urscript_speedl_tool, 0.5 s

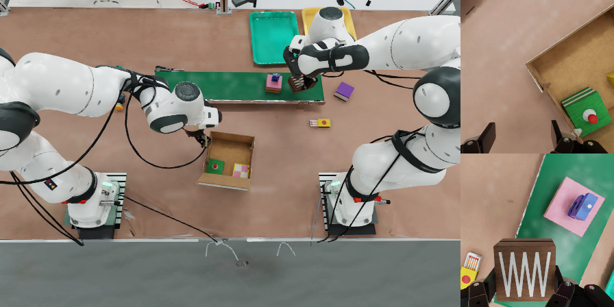R 311 962 655, -2 100 -2, -35 1 93, 67. L -122 1003 402, -2 100 -2, 76 0 -65, 70. Camera 1124, 1 95 33, 100 -1 0

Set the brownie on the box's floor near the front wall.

speedl(in_tool([0.062, -0.029, -0.019, 0.00, 0.00, 0.34]), a=5) # right
rq_move(106) # right
speedl(in_tool([-0.024, -0.114, 0.011, 0.00, -0.01, -0.20]), a=5) # left
rq_move(69) # left
